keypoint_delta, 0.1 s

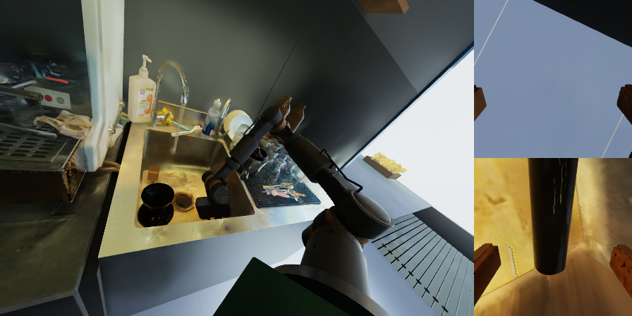R 180 635 427, 43 90 3, 90 -43 8, 60. L -401 899 -263, -35 90 27, 66 3 75, 72. Base. Head -55 45. Camera 457, 23 52 82, 91 -41 0

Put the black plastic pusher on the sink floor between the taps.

R502503501507498501497502499 B500500500 E501500
